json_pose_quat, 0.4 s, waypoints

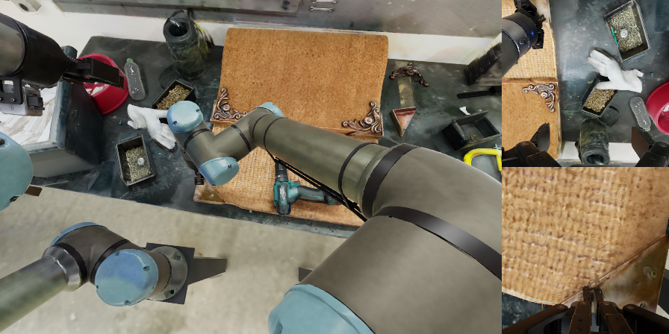R 310 224 69, -9 10 -99, -98 -16 8, 6. L 373 362 429, 48 0 -88, 1 100 0, 87. Camera 72 1 767, 38 9 -92, 11 -99 -5
{"right": {"position": [0.310, 0.224, 0.069], "rotation": [0.007, -0.758, 0.649, 0.066], "gripper": 0.006}, "left": {"position": [0.373, 0.362, 0.429], "rotation": [0.249, 0.004, 0.969, 0.000], "gripper": 0.087}}

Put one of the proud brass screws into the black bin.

{"right": {"position": [0.311, 0.224, 0.072], "rotation": [0.023, -0.881, 0.469, 0.063], "gripper": 0.000}}
